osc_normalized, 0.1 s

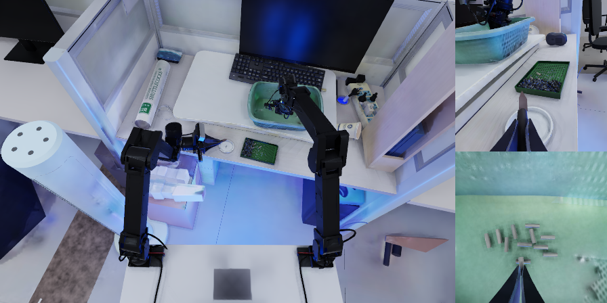R 567 -220 38, 49 -8 -87, -14 -99 1, 3. L 434 56 -8, 14 -98 -10, -99 -14 -7, 11. Camera -134 29 873, 51 -2 -86, 0 -100 2

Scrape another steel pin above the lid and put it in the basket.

[0.001, -0.013, -0.018, -0.001, 0.007, -0.004, 1.00, 0.000, 0.000, 0.000, 0.000, 0.000, 0.000, 1.00]
